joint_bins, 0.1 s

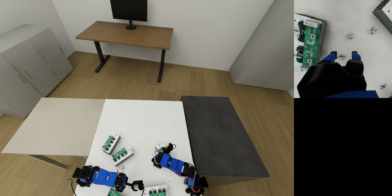R joints 35 18 -8 81 -20, 91 -91 50, 0 0 -100, -71 -70 0, 35. L joints 0 15 -9 84 91, -20 84 60, 0 1 -100, 99 -16 0, 35. Camera -80 -37 876, 64 3 -77, 7 -100 1

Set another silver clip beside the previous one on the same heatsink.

127 129 129 126 128 80 131 130 125 128 133 80
